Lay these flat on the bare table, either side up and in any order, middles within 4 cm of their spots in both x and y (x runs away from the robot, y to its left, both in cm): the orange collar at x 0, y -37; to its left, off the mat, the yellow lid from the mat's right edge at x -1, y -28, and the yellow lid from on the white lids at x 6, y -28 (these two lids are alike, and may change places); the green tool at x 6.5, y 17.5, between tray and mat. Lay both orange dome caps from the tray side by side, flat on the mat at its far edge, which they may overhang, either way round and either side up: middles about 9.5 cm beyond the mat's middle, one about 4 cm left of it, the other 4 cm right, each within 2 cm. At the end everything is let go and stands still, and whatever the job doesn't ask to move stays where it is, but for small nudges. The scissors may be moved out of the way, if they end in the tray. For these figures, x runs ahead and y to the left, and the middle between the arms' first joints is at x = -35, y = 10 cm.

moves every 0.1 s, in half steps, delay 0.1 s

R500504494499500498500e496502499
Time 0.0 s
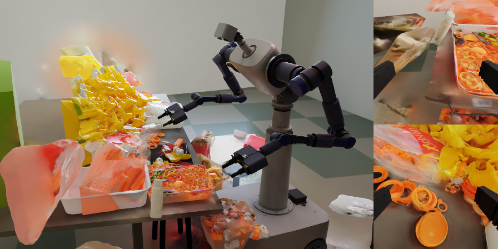C521 R454698776413538468457474586082e592674845 L540684579412537469468501595082e686668632

R497510473496500495500e482508496 L501496496
R501524449492498488500e467514490 L501496496
R504532428490498482500e453520487 L499498496
R508538414488500479500e441522483
R512538407488500479500e432522482
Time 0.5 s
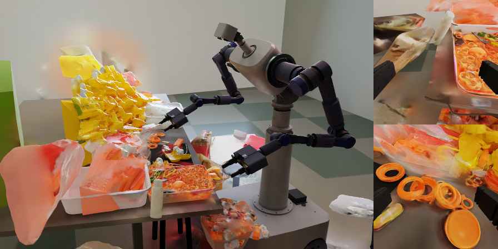C521 R457705764418546465455486588082e585677843 L540684580412536470468501595082e686668632

R516534407491500480500e426520482
R516528414495504480500e419518482
R513520423497506486500e415514481
R511512435499506492500e417508483
R508506451500508494500e423504485
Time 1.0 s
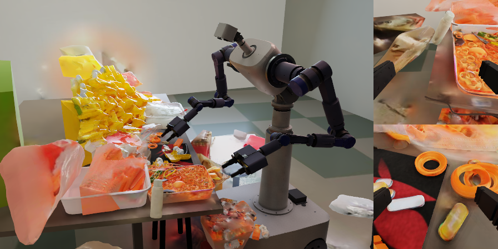C521 R462714742426558465458501591082e566682839 L540684580412536470468501595082e686668632

R502498463501510497500e429502485
R497494473503508501500e440498487
R496490482501506504500e455498493
R495492491e471498497
R494494496e487498498
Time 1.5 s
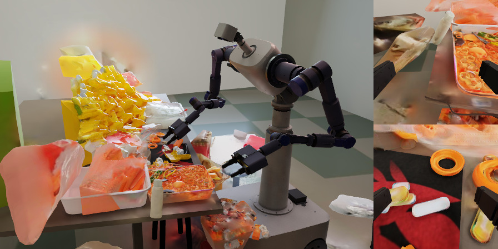C521 R464715735425560471465502594082e552682836 L540684580412536470468501595082e686668632

R495496498
R496498499
R496496499
R497498499
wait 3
R480502492500484500490
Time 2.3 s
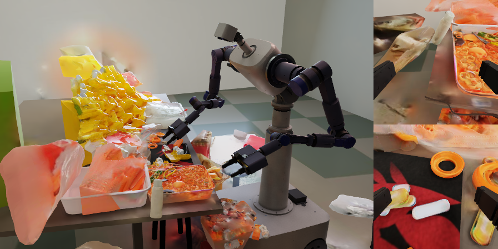C521 R464714735425559472465501594082e549681837 L540684580412536470468501595082e686668632

R461506486500468500490
R444508486501458502495
R437510484501452502500
R440506498500470500500
R446504509500490500500
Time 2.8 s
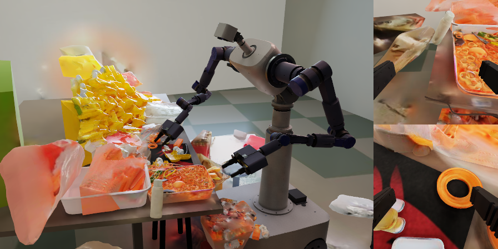C521 R451716731437559450438500578073e528670849 L540684580412536470468501595082e686668632

R456508507
R461510510
R476514504
R489520500
R496514499500500500479
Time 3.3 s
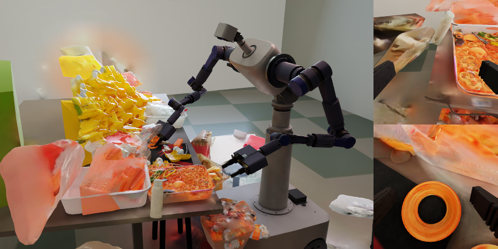C521 R442719733439559448436500576073e520665851 L540684580412536470468501595082e686668632

R500504500500500500479
R502500499500500500489
R500500500500500500493
R500500500500500500493
R500500500500500500494
R500500500500500500504
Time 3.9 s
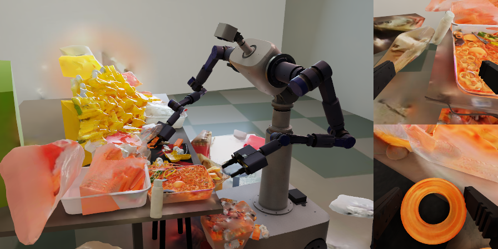C521 R442721733439559448436500576059e521665851 L540684580412536470468501595082e686668632

R500500500500500500490
hold
R500500500500500500504
R512488492
R523476481
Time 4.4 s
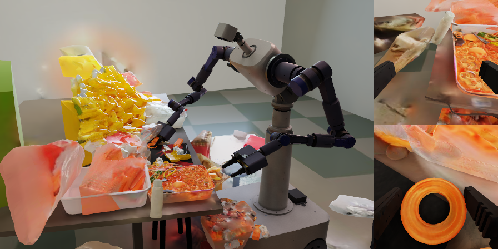C521 R442720733439559448435500576059e521665851 L540684580412536470468501595082e686668632

R545472497
R565472517
R580476542
R584478557
R565488570502522499500
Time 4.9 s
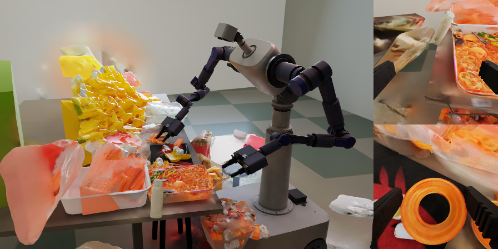C521 R458712735438558447435501576059e529666856 L540684580412536470468501595082e686668632

R544496578502546499500
R531500582500558500500
R519504591500562500500
R516506592500564500500
R517506591500564500500
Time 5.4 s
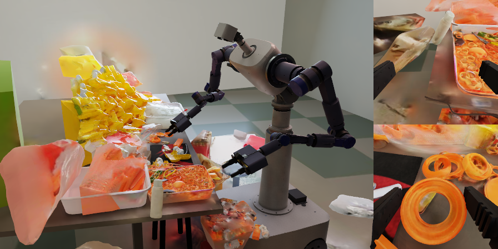C521 R466711758421559481476500597059e555674853 L540684580412536470468501595082e686668632

R517506591500564500500
R516506594499564498500
R514506582499562498500
R514508569500558500500
R515524554500532500500
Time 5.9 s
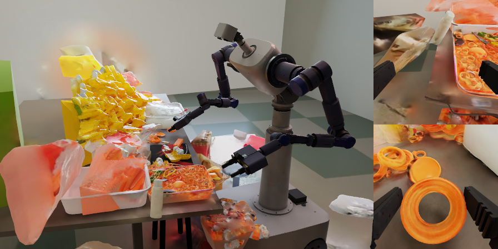C521 R469712780422559523529500596059e575682834 L540684580412536470468501595082e686668632

R514538546500508500500
R509536531
R502526512
R501514502
hold
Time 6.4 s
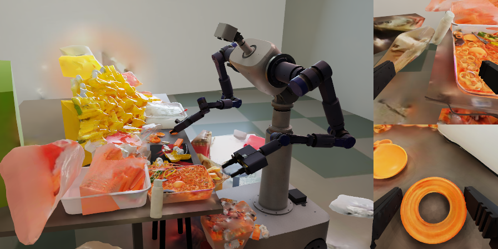C521 R473720790427559534542500591059e581682833 L540684580412536470468501595082e686668632

hold
hold
R500500500500500500517
R500500500500500500517
R500500500500500500509
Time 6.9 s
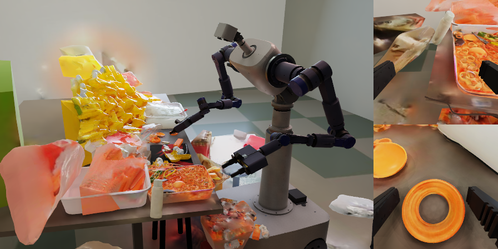C521 R473721790427559534542500591070e581682832 L540684580412536470468501595082e686668632

hold
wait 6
R499480498
R499460498
R489466462493498486461
R478478425486496471461
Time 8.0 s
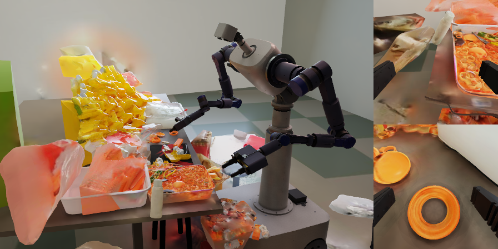C521 R473716789428561534542499591068e578682830 L540684580412536470468501595082e686668632

R466490398480498462474
R463502384478498457490
R466506393480496462495
R471506411485498469500
R478510431492500484500
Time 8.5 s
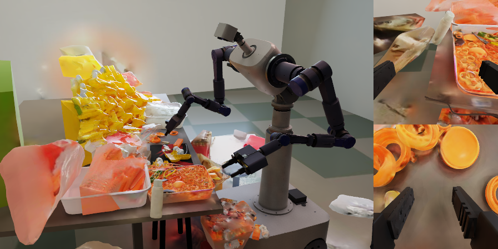C521 R464716764452585521538499592037e558688805 L540684580412536470468501595082e686668632

R483510445
R487512458
R489512464
R493506479
R498502494
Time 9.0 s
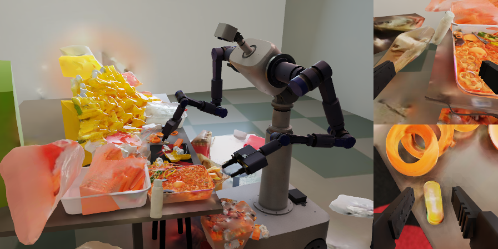C521 R461719752457588518538499592036e552687794 L540684580412536470468501595082e686668632

hold
hold
R502502499499494498500
R503504501500490500500
R503504503500490500500
R505504502500490500500
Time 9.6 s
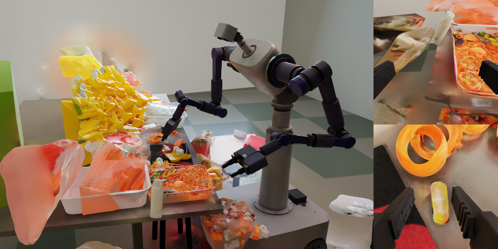C521 R461719751456588516534500594036e551687795 L540684580412536470468501595082e686668632

R504506501500490500500
R503506501500492500500
R501504502
R501506502
R500506500
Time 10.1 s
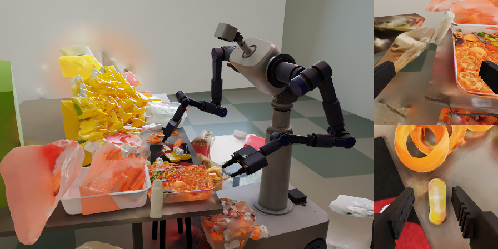C521 R461720751455588513528500596036e552687798 L540684580412536470468501595082e686668632

R500506500
R500506500
R500504500
R500504500
R500506500
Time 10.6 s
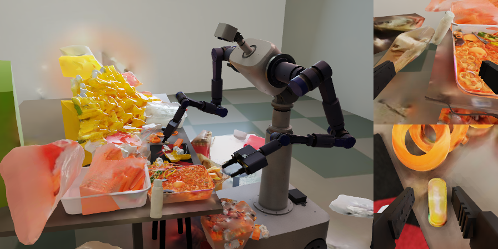C521 R461721751455588513528500596036e553687798 L540684580412536470468501595082e686668632

R500506500
R500506500
R500506500
R500504500
R500504500
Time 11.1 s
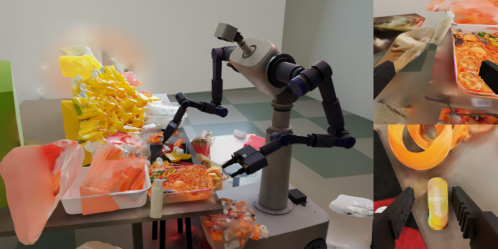C521 R461723751455588513528500596036e553687799 L540684580412536470468501595082e686668632

R502502499
R500500500
hold
R502498499
R502496499
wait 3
R501500502500500500476
R500500500500500500476
R500500500500500500487
R500500500500500500493
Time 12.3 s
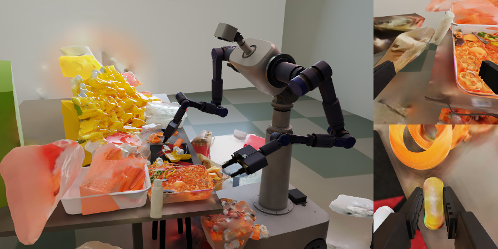C521 R461723751455588513528501596019e553687799 L540684580412536470468501595082e686668632

R500500500500500500494
R500500500500500500494
R504482505500500500504
R510464509
R533470533
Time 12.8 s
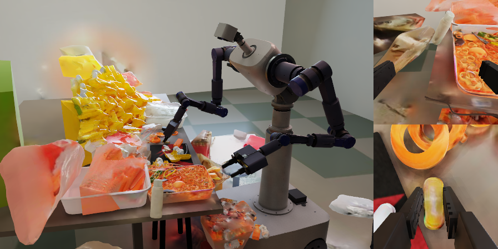C521 R462720751455588513528500596019e554687800 L540684580412536470468501595082e686668632

R555484555500498500500
R571496570
R578500576500496500500
R565514564
R551526548
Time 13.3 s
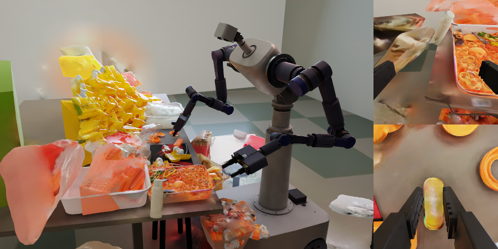C521 R476717765454588512526501596019e565688814 L540684580412536470468501595082e686668632

R528526526
R510524509
R501514502
R500504500
hold
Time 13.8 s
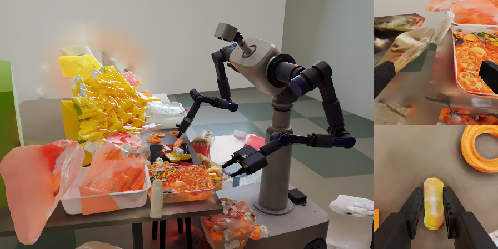C521 R483723772455588512526500597019e573686823 L540684580412536470468501595082e686668632

hold
R500500500500500500520
R500500500500500500520
R500500500500500500511
hold
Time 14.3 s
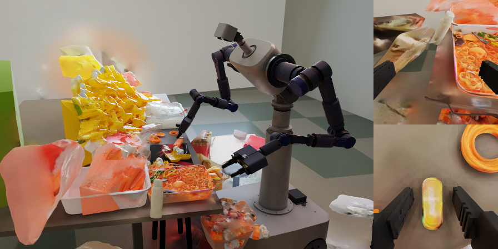C521 R483723772455588512526500597037e573686823 L540684580412536470468501595082e686668632

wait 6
R500480500
R499462498
R489460470499482503524
R481466445499462504524
R473476423498448507513
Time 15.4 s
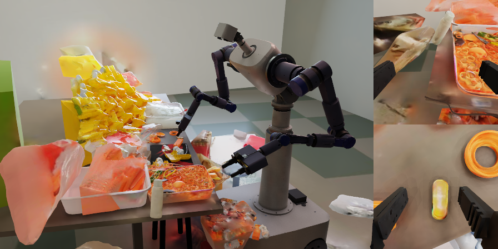C521 R482717768454588508517500599055e568686822 L540684580412536470468501595082e686668632

R468486409498440507500
R467490406498438507500
R466490404498438507500
R466490404498436507500
R467488406498438507500
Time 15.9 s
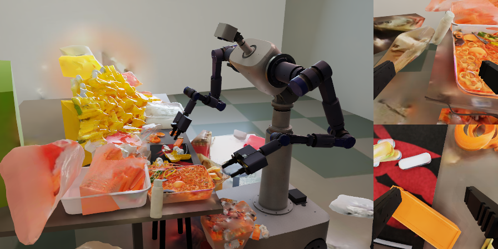C521 R474713743452585478461501592062e551684828 L540684580412536470468501595082e686668632

R472492421498448505500
R476498432498456505500
R480506443499476503500
R483510451
R487510458
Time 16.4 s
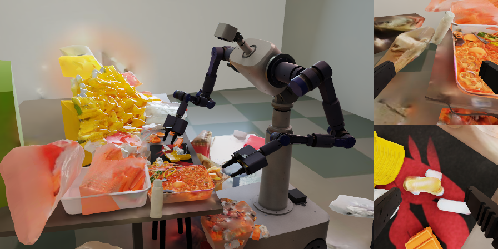C521 R468713725461583461430500571062e534681827 L540684580412536470468501595082e686668632

R487510464
R493506481
R500502494
hold
hold
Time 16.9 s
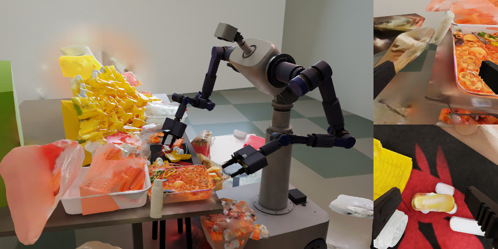C521 R466715719461583461430501571062e534682821 L540684580412536470468501595082e686668632

R501512502500508500500
R503528501500518500500
R504530501500512500500
R504526499
R500514500500500500481
R500504500500500500481
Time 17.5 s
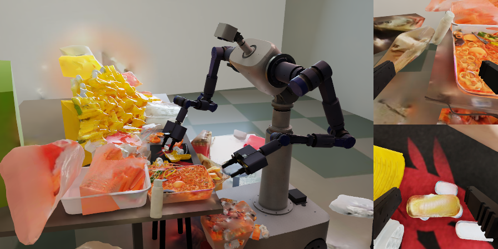C521 R466720719457583463435501576057e537684819 L540684580412536470468501595082e686668632

R500500500500500500490
R500500500500500500493
R500500500500500500493
R500500500500500500493
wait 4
R502482506
R505466509
R503470539500506500490
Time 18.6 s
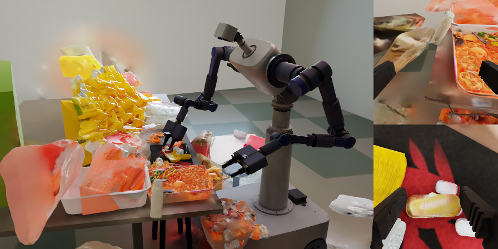C521 R467718719457583463435501576050e538683820 L540684580412536470468501595082e686668632

R502482571500514500490
R502494595502518499490
R502496603502518499490
R503498609500518500490
R502500607500518500490
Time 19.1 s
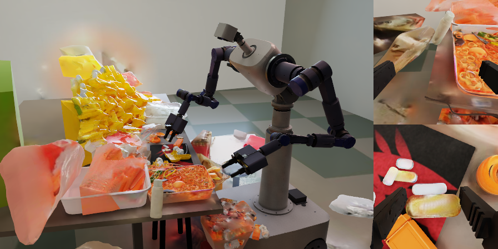C521 R467714740453583469447501585050e542681834 L540684580412536470468501595082e686668632

R500506602503518501490
R500510597503516501490
R501526570500508500490
R501542546
R502538523
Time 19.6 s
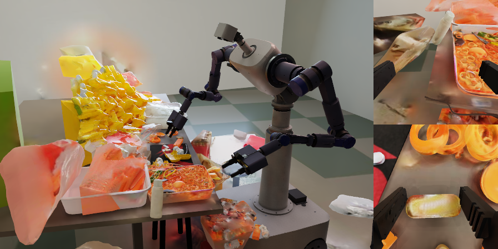C521 R467717763449583476457500590050e548675852 L540684580412536470468501595082e686668632

R501528510
R501514502
hold
hold
hold
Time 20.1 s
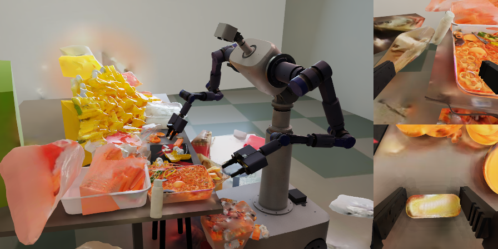C521 R467722765449583476457500590050e551674855 L540684580412536470468501595082e686668632

R500500500500500500514
R500500500500500500514
R500500500500500500508
hold
hold
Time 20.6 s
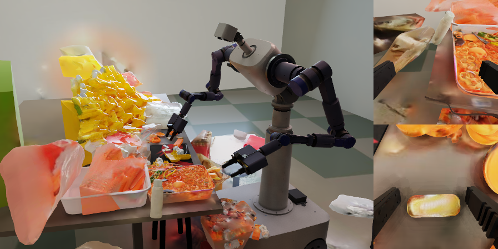C521 R467722765449583476457500590063e551673855 L540684580412536470468501595082e685669630

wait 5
R500478500 L492502501503504490460
R500456500 L484504502503506480460
R517432511 L465504502504512464465
R533414520 L453506504509516452481
R546414528 L443502501508518444491
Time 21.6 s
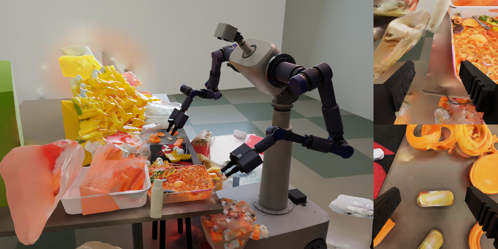C521 R470711766449583475457501590063e548671858 L536687580421556477474503597041e673675614

R552418533 L439502500508520440500
R539442526 L437496503510520439500
R526462519 L436494506510520439500
R513482508 L434496511510514444500
R503494501 L432496518511506447500
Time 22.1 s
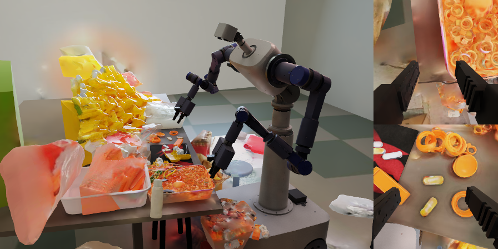C521 R479696772449582475457500590063e544664867 L522691582463593495494503600035e617679584

R500500500e489494504 L416502532509472471500
Re489492506 L400504542502442495500
L403510556498436501500
L403508562498434501500
L404508566501434502500
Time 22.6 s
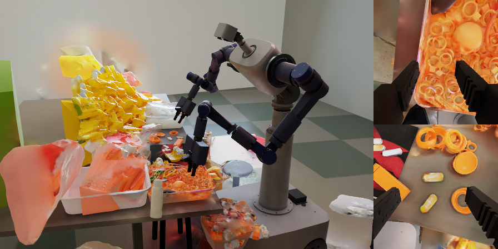C521 R480696772450583476457500590063e543663868 L499693592482598491455500589035e583671594

L404506566501434502500
L406508565500436500500
L406506565500436500500
L417510555500446500500
Re489492504 L429512546498458501500
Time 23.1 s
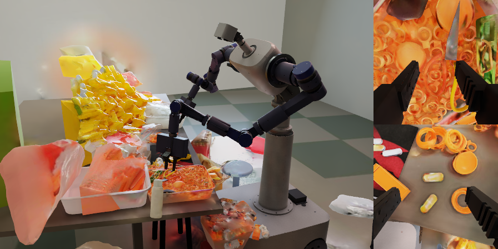C521 R480696772450583476457500590063e543663868 L475697608491598482411500546035e563659614

Re487492505 L439520537498478501500
L441524531
L455524522
L464522517
L480512509
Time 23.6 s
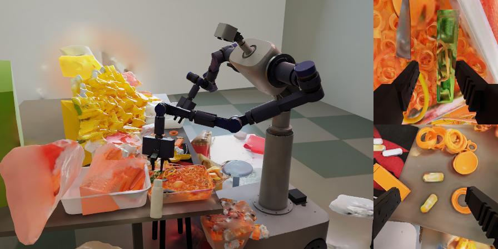C521 R480696772450583476457501590063e542662869 L461703616494598480406501533035e552646622

L494500502
hold
hold
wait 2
L500514500
L499528498
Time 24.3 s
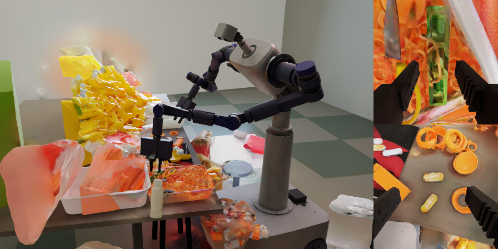C521 R480696772450583476457501590063e542662869 L459704617493598480406500533035e551644623

L501530496
L501526497
L502522499
L500520500
L500510500500500500481
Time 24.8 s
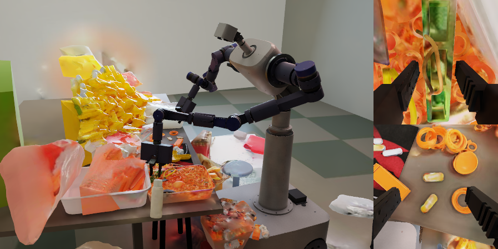C521 R480696772450583476457501590063e542662869 L459711616493598480406500533035e551645624

L500502500500500500481
L500500500500500500490
L500500500500500500492
L500500500500500500492
L500500500500500500492
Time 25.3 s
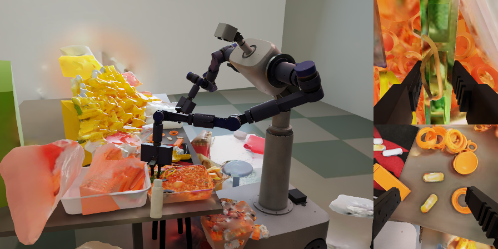C521 R480696772450583476457501590063e542662869 L460712616494598480406500533024e551645624

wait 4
L506486506
L514472514
L527462522
L537460527
L555462542502504499490
L571464558502510499490
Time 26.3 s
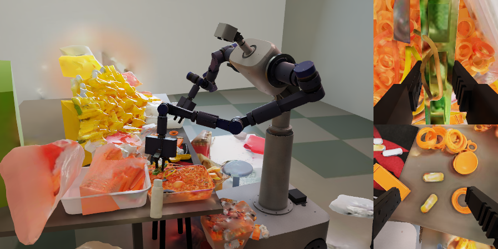C521 R480696772450583476457501590063e542662869 L466703622493598481406500534024e556651625

L584482574503520497490
L588496586505526496490e557554522
L588502588507528495490e557550518
L589504585507530495490
L588508586505530496490
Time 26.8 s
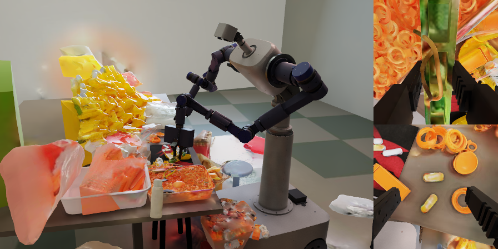C521 R480696772450583476457501590063e542662869 L487698642492599486415500552024e569664632

L585512584505530496490
L567534563505522496490
L550554544504514499490
L530568525502506499490e540526488
L517576511e531520480
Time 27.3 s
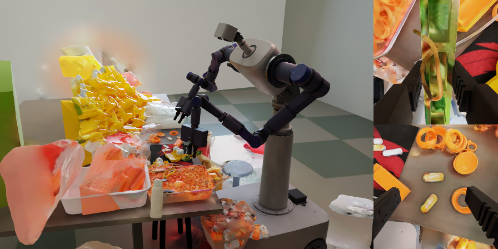C521 R480696772450583476457501590063e542662869 L504706659491599492427499568024e583672638

L509572501
L507566502
L504548501
L502532499
L500514500
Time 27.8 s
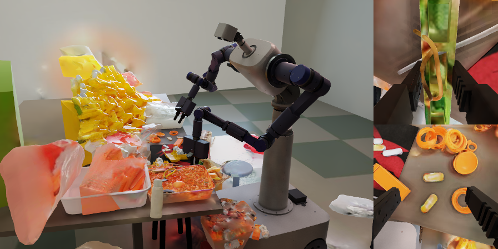C521 R480696772450583476457501590063e542662869 L506722660492599492427499569024e589676635

hold
hold
hold
L500500500500500500514
L500500500500500500512
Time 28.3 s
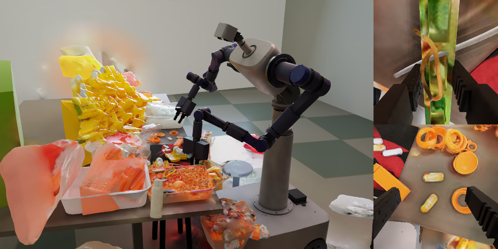C521 R480696772450583476457501590063e542662869 L506723660492599492427500569026e589676635

L500500500500500500507
hold
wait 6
L500478500
L500456500
L497426497
